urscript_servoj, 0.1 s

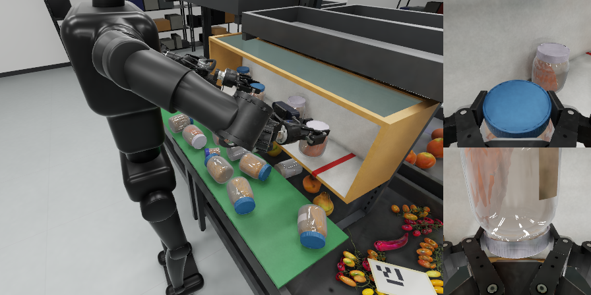R joints 52 -35 -5 81 -102 -36 -44, 540 -270 342, 99 2 -14, -2 100 0, 72. L joints -39 22 -33 -82 -58 6 -15, 524 89 337, 83 -46 -31, -49 -87 -2, 71. Camera -9 -719 769, 31 71 -63, 91 -41 -1
servoj([0.9074, -0.6130, -0.0861, 1.4071, -1.7770, -0.6280, -0.7650]) # right
rq_move(44) # right
servoj([-0.6762, 0.3781, -0.5840, -1.4347, -1.0050, 0.1034, -0.2592]) # left
rq_move(48) # left

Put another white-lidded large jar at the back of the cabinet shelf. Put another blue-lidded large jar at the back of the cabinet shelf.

servoj([0.8884, -0.6012, -0.0548, 1.3823, -1.8070, -0.6228, -0.7534]) # right
rq_move(161) # right
servoj([-0.6745, 0.3531, -0.6080, -1.4218, -1.0003, 0.1008, -0.2591]) # left
rq_move(167) # left
